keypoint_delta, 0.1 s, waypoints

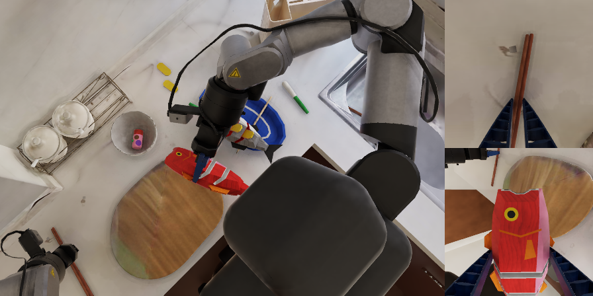R -47 834 126, -30 71 -63, 29 70 65, 77. L -441 1051 -96, -15 98 15, 71 1 70, 13. Camera 1240, 0 98 21, 100 0 0

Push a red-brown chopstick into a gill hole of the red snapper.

R500500500512528526489471474 L502481499495500496505500505
